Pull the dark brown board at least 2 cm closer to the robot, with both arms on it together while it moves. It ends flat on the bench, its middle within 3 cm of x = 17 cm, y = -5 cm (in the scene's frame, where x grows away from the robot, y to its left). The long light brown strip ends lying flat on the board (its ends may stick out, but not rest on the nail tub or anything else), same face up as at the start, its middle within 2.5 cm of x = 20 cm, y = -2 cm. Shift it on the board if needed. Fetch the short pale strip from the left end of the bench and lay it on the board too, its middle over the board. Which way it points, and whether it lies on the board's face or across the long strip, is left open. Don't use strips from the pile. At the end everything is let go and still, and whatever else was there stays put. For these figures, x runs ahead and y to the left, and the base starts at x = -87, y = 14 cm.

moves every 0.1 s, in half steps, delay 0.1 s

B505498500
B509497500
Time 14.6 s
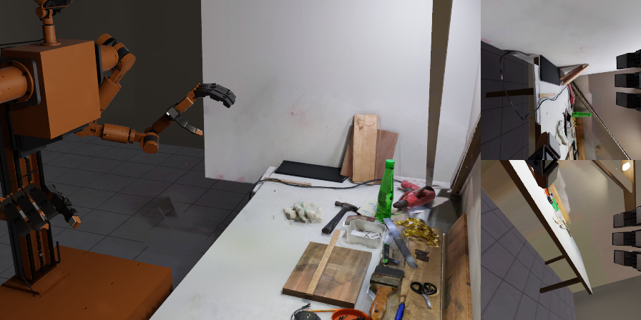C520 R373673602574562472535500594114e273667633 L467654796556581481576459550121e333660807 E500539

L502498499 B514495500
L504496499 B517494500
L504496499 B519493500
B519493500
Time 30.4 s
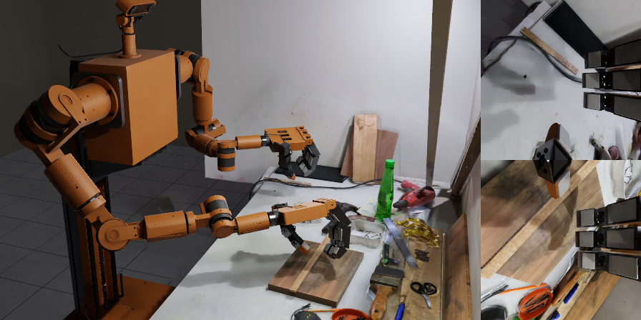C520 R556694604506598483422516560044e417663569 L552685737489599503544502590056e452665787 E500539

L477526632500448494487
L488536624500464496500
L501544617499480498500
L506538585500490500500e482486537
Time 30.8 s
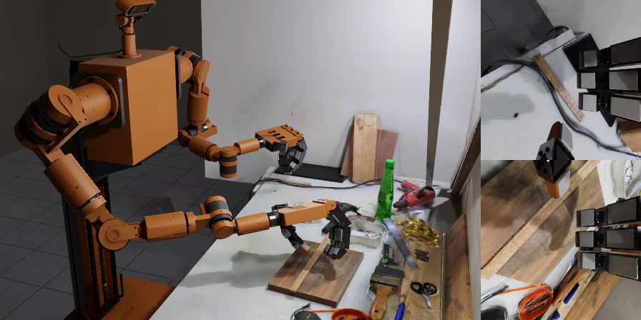C520 R556695604506598483422516560044e417663569 L549692764494600498515503599044e445664788 E500539

L508528555e485490523
L503522525
L500516506
L501512502
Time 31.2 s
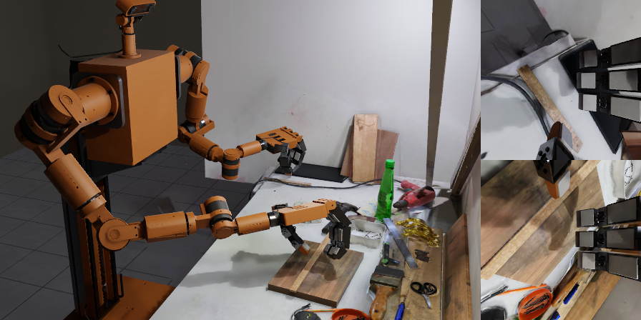C520 R556695604506598483422516560044e417663569 L551697775494600498511502599044e442662794 E500539

L500508500
hold
hold
hold
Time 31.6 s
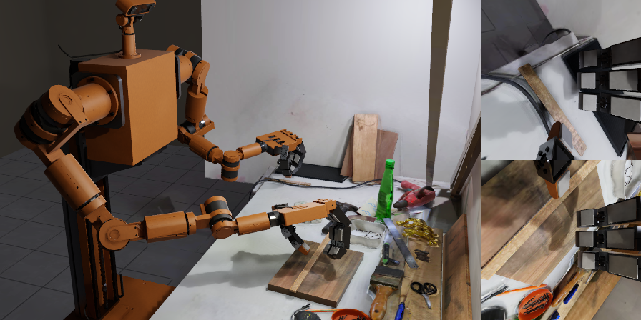C520 R556695604506598483422516560044e417663569 L550700775494600498511503599044e442663794 E500539

hold
R502508510503500501500 L494500496498500507500
R503516518 L490498489494498513500
R502516512 L480496473484496527500
R501516504 L470498464479494540500
R501512502 L480508469483496528500
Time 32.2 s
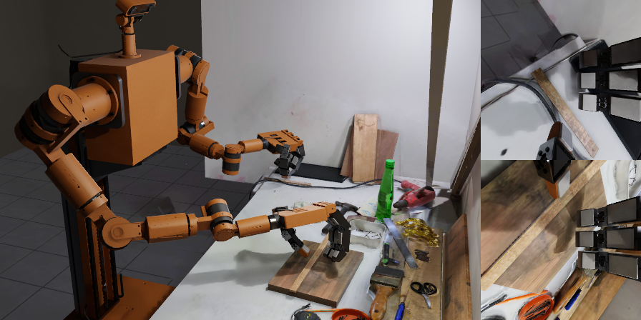C520 R556698606506598483421515560044e418662569 L546699772477597493508509599044e443664791 E500539

R500506500 L489518483488496515500
R508502497 L500520494494498507500
R514500493 L508518499
R525498482499492498500 L518508504
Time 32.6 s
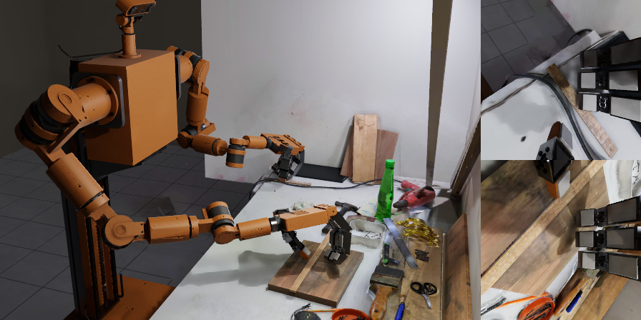C520 R557700605506598484422515560044e420661567 L544703769468593484505518598044e445666786 E500539

R535498472499486498500 L527502505
R539498460497486499500 L532500505
R539496462497484499500 L532500505
R530496472497488499500 L532500505
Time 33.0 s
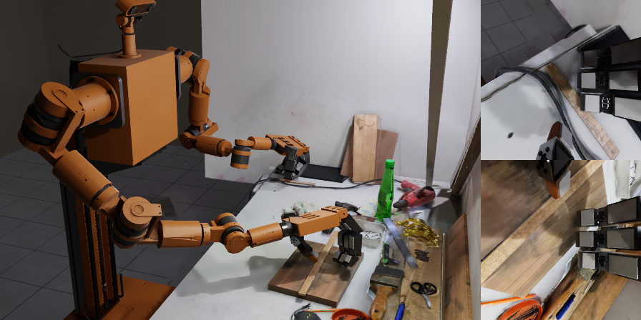C520 R564700601507599487416513552044e430654556 L550704769468593484505518598044e449667785 E500539

R518496480495492498500 L532498505
R506492493 L527496503e524534485
R497484497 L522490502e515514484
R495478498 L513474506501500497500
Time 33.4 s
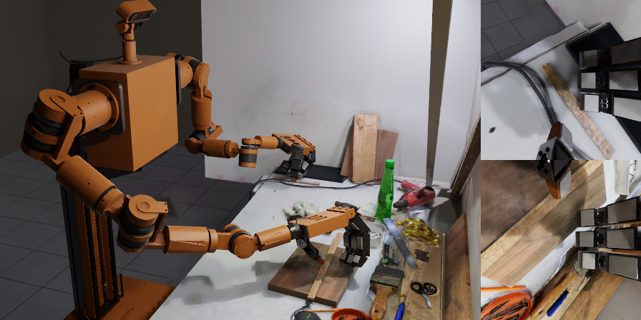C520 R567698598508598485413515548044e434654551 L556703771467593485504518598044e454671784 E500539

R494476502 L507464506504500494500
R496488501 L508476516513502476500
L512488526521506458500
Re504492488 L505496524520506469500
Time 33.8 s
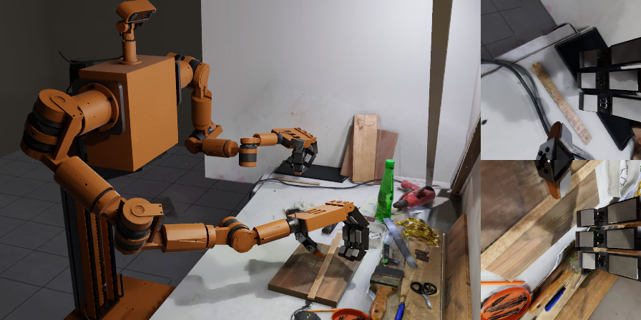C520 R566694598509599486413515548044e432654549 L560696772481598489508513599044e453671786 E500539

Re505490485 L501500519516504481500
L501506508507502489500
L499516503
L501514502
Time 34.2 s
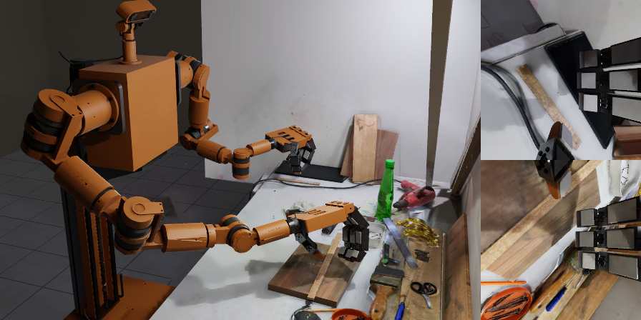C520 R566694598509599486413514548044e433653548 L560697776494600499511502599044e448669791 E500539

L501508502
L500504500
hold
hold
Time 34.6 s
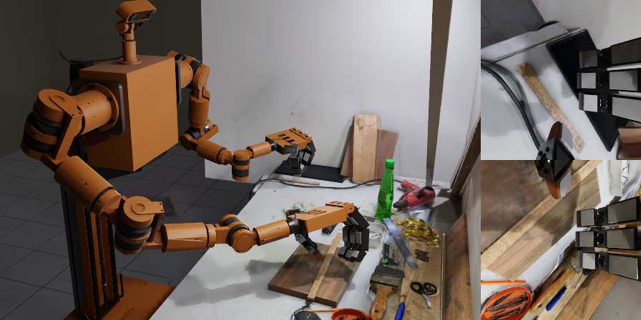C520 R566694598509599486414514548044e433653548 L560698776494600498511502599044e448669791 E500539

hold
L496518500500498500500
L490532497
L493528498
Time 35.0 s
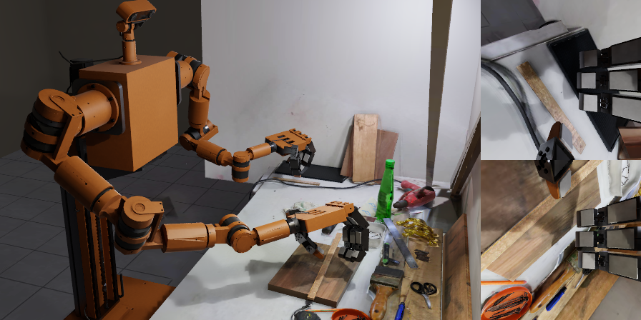C520 R566694598509599486414515548044e433653548 L560700775494600498511502599044e448669790 E500539

L496520501
L498518501
L500518500
L500512500
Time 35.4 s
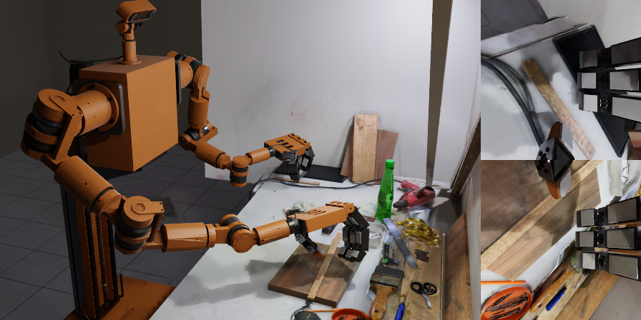C520 R566694598509599486414515548044e433653548 L559705776494600499511502599044e447669790 E500539

L500508500
L500506500
hold
hold
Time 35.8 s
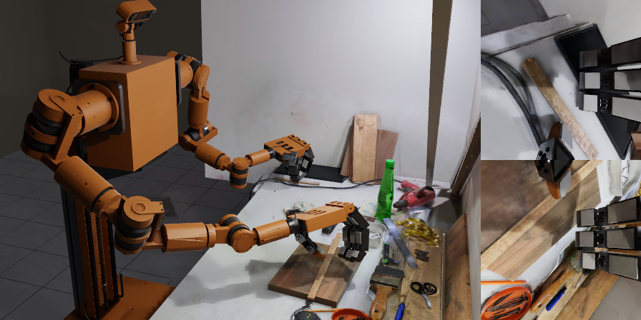C520 R566694598509599486414515548044e433653548 L559706776495600499510501599044e447669789 E500539

hold
L499508498500498500489
L499514496500498500489
L499510498
L500508500
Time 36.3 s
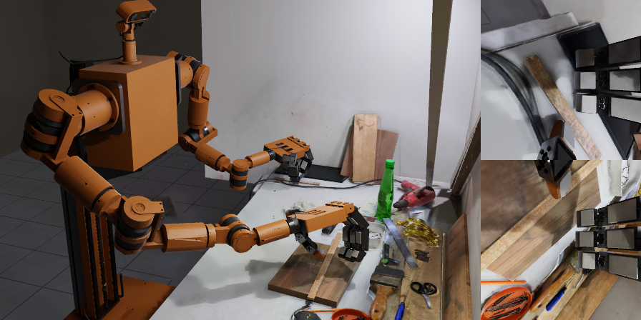C520 R566694598509599486414515548044e433653548 L559707775495600499510502600032e447670788 E500539

L500506500500500500492
L498504501501500502492
L497506497
hold
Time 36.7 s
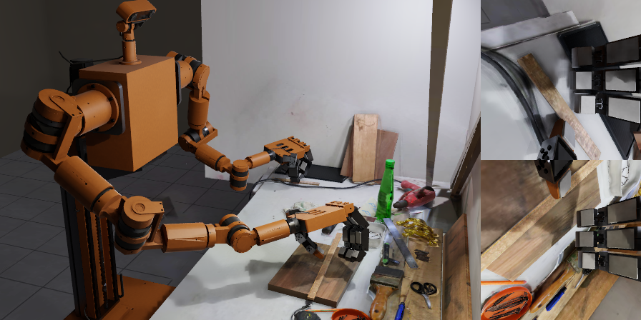C520 R566694598509599486414515548044e433653548 L559708775495600499510502600024e447670788 E500539

hold
hold
L498494501
L500486500
L500476500
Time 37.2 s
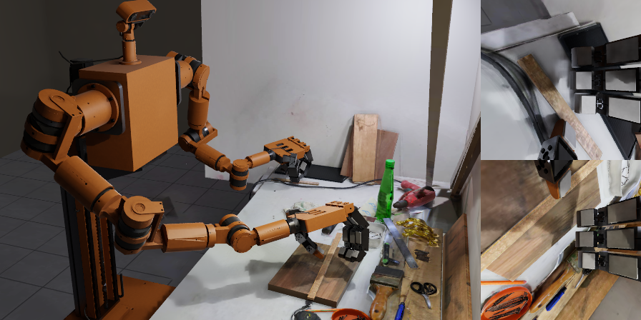C520 R566694598509599486414515548044e433653548 L558707775494600499510502600024e447670788 E500539

L500468500
L500476500
L500484500
L500492500
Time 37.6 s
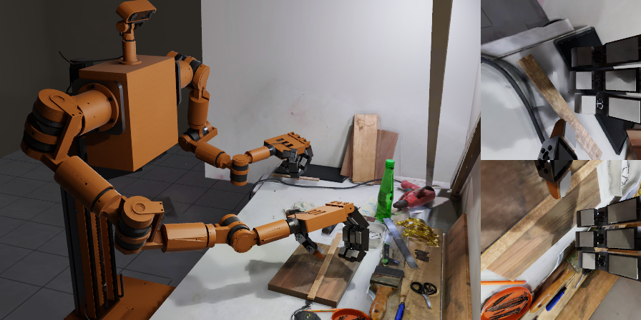C520 R566694598509599486414515548044e433653548 L558702774494600499510502599024e447670789 E500539

hold
hold
hold
L504500500502508499500
L506500500502516499500
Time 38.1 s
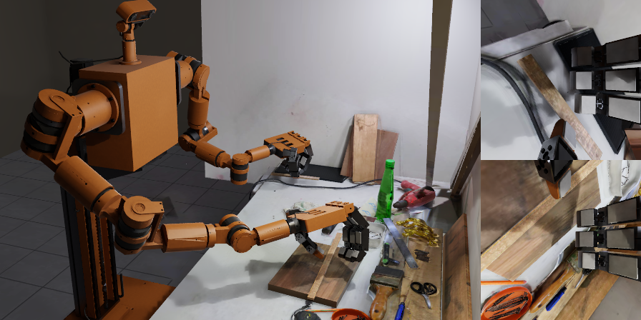C520 R566694598509599486414515548044e433653548 L558702775494600499511502599024e447669791 E500539

L511502496503532501500
L515502494503546503500
L516502498505552502500
L518502497507554502500
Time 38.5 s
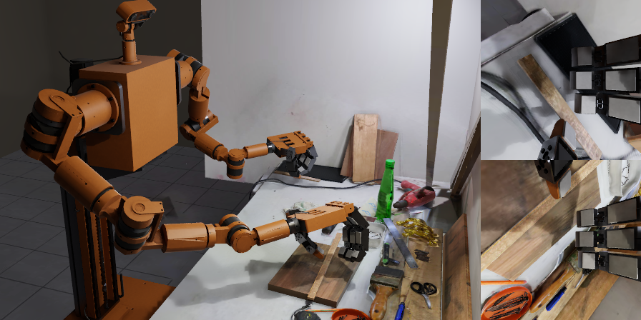C520 R566694598509599486414515548044e433653548 L561701774494600502537500593024e448660807 E500539

L516502498507554502500
L516502498507554502500e544396595
L515504501510554503500e554394576
L515506499510554503500
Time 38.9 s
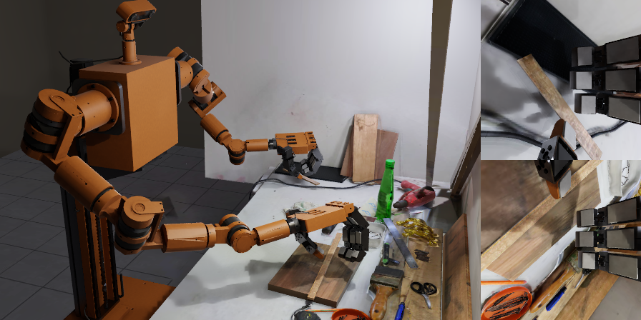C520 R566694598509599486414515548044e433653548 L565701772495600506570499571024e455640829 E500539

L509518501507530502500
L503526503506506500500
L502518499
L499512498
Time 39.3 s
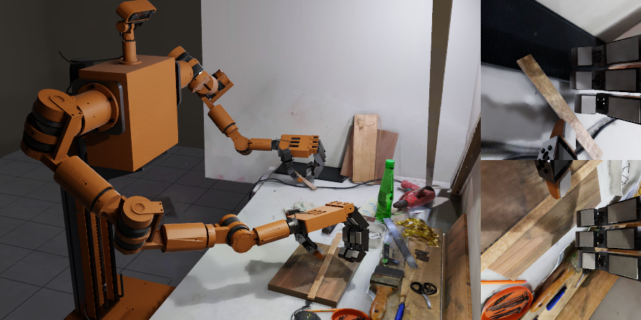C520 R566694597509599486414515548044e433653548 L567705772495599511582498557024e462630835 E500539

L497506497500500500519
L492502496500500500519
L495510498
L498520501
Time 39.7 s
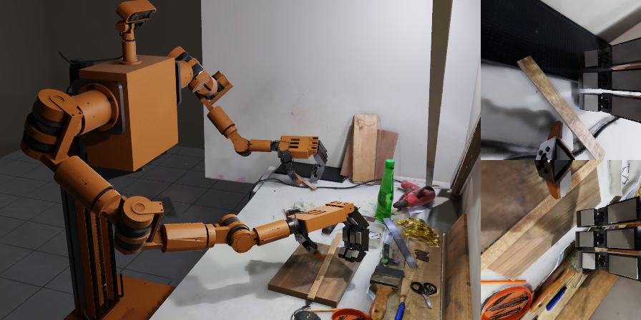C520 R566694597509599486414515548044e433653548 L567706772496599512582497557043e461631834 E500539

L500514500
L499504498
hold
hold
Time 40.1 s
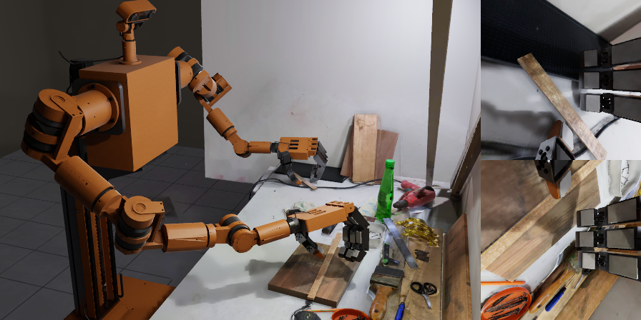C520 R566694598509599486413515548044e433653548 L567707772497599511582496557042e460633834 E500539

L498504501
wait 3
L498504501
hold
hold
L498504501
L498504501
L499504503500502500478
L498504501500502500478
hold
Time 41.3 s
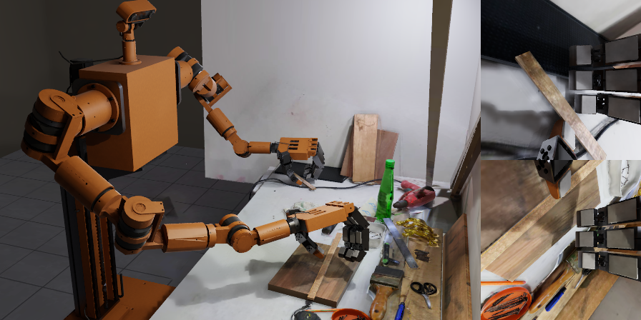C520 R566694598509599486413515548044e433653548 L566707772496599510582497557020e460633834 E500539

hold
hold
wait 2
L500490500
L500480500
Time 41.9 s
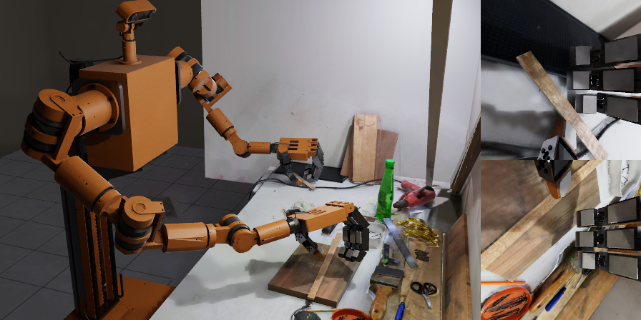C520 R566694598509599486413515548044e433653548 L566708772496599511582497557020e460632834 E500539

L500466500
L500454500
L500464500
L498480501
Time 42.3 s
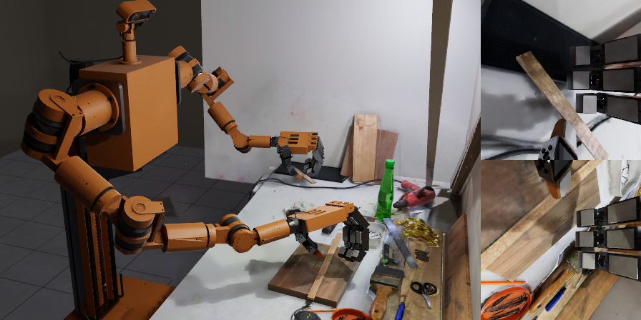C520 R566694598509599486413515548044e433653548 L566700772496599512582497557020e463626837 E500539

L500492500
L499498498
hold
hold
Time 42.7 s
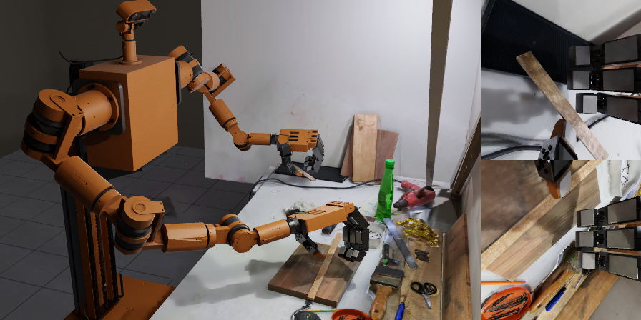C520 R566694598509599486413515548044e433653547 L566699772496599512582497557020e465624838 E500539

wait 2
R499486498 L498498490
R497470497 L499496479500502500500
R476460470 L495490453500506500500
R456454444 L491484431500510500500
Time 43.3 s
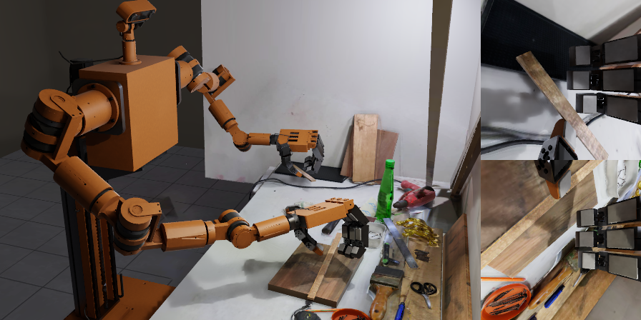C520 R565689597509599486413514547044e431653545 L565698769496599512583497556020e464626837 E500539

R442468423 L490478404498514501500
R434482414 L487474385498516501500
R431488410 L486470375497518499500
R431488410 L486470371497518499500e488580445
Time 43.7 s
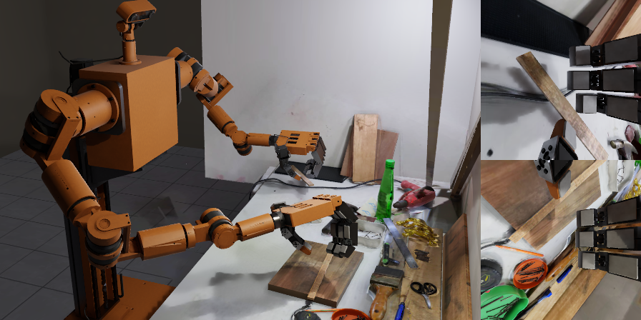C520 R553682581509598485413515548044e418653530 L562694748497599514589497546020e463636831 E500539

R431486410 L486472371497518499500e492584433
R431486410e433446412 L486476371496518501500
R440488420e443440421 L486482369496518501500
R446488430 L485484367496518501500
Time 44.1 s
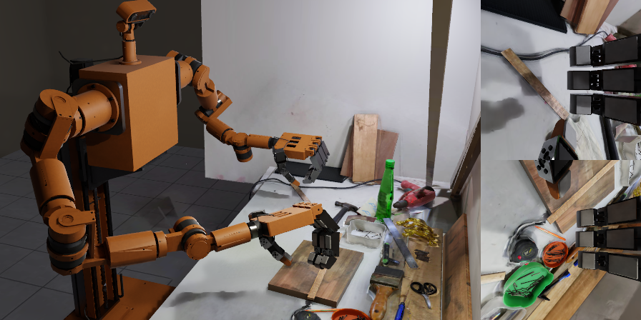C520 R538680563509598485413515548044e404646514 L559689721499599514594496534020e463651818 E500539

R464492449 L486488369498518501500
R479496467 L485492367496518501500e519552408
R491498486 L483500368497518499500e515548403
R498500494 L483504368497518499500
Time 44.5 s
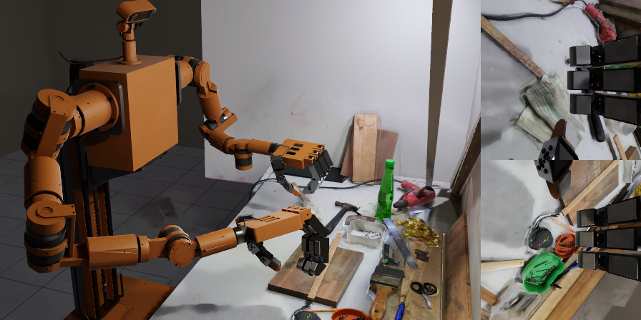C520 R531677554509599486414515548044e396640507 L556688693500599513598497521020e468663799 E500539

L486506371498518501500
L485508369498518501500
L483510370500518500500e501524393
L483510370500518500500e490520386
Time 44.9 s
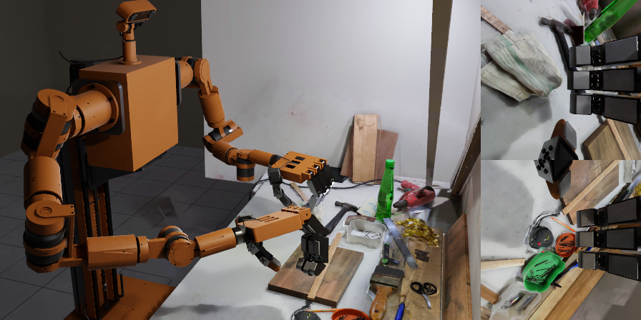C520 R531677554509598485414515548044e396640507 L552690665502599513600497507020e471669778 E500539

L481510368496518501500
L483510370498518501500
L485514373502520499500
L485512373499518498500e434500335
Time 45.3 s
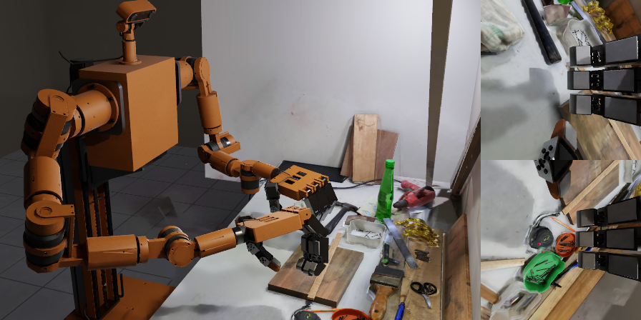C520 R530678554509598485414515548044e396641507 L548693637502599512600499494020e467671752 E500539

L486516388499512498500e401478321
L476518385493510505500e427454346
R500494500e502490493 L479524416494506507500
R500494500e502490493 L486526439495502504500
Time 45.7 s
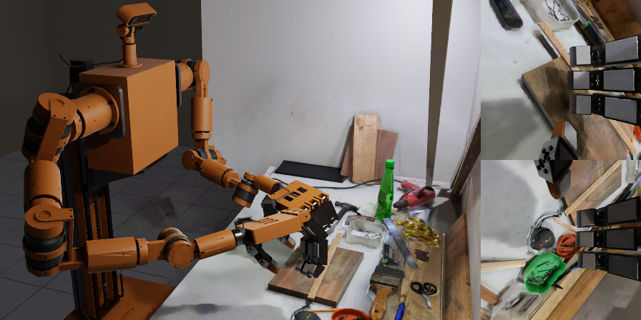C520 R530679554509598485414515548044e396642506 L546698615506599513599496484020e457666724 E500539

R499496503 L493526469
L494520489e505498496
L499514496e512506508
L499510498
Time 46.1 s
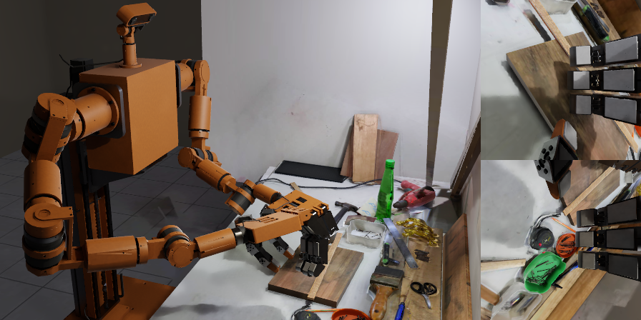C520 R530678554509599485414515548044e396642506 L545702609505599511599497484020e455662715 E500539

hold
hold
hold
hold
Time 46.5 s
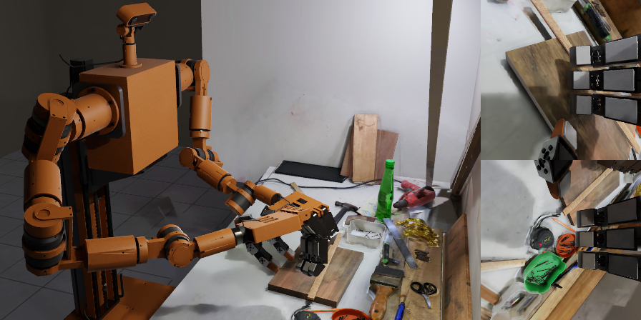C520 R530678554509599485414515548044e396642506 L545703609505599511599497484020e456662716 E500539

L498484505
L495466510
L499444543502496499500
L500430575502492499500
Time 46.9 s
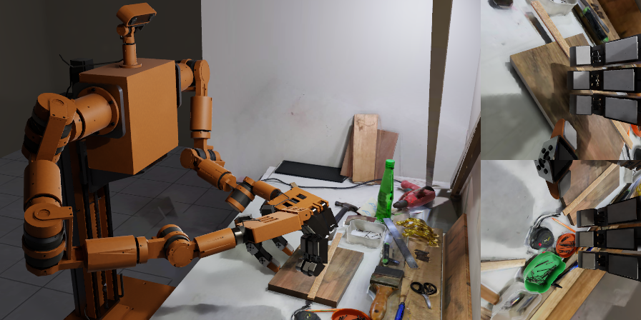C520 R530678554509599485414515548044e396642506 L544697611503599510599499485020e458665722 E500539

L509454610503486497513
L519482636503480497513
L518492640502480499500e489524609
L515494637501480502500e476516596
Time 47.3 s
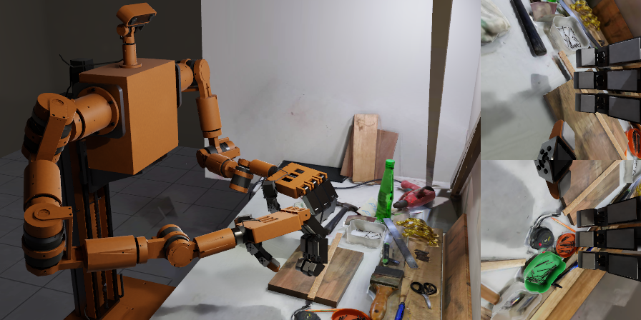C520 R530678554509599485414515548044e395642506 L547687635504599512600496496033e467673749 E500539

L513492638499480503509
L515492637502480499510
L515496637502480499500
L513498638500480500500
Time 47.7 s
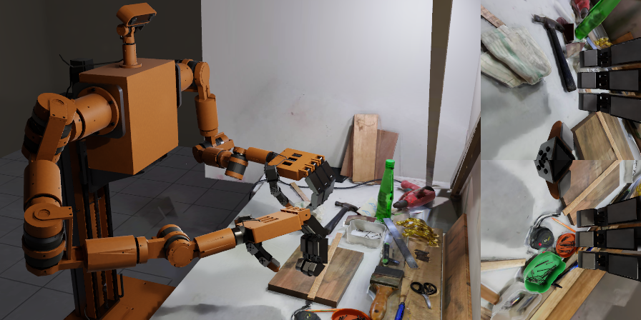C520 R530678554509599485414515548044e396642506 L550684664502599512599496511042e461675770 E500539

L513504638501480502500
L513508638503480501500
L516512639502480499500e432488557
L515514637500480500500e426486547
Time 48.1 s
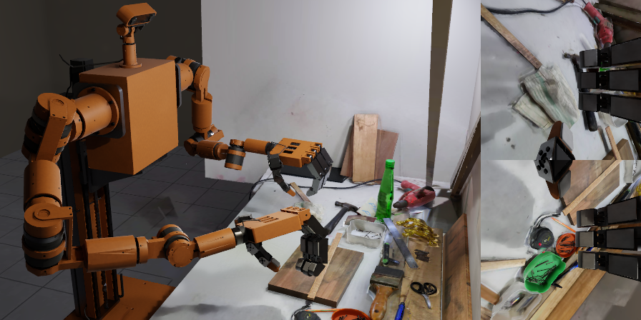C520 R530678554509599485414515548044e396642506 L554684694500599512596497527042e451673786 E500539

L512518636501480502500
L512518636503482501500
L515530631502486499500
L518544628506488498500e414508430
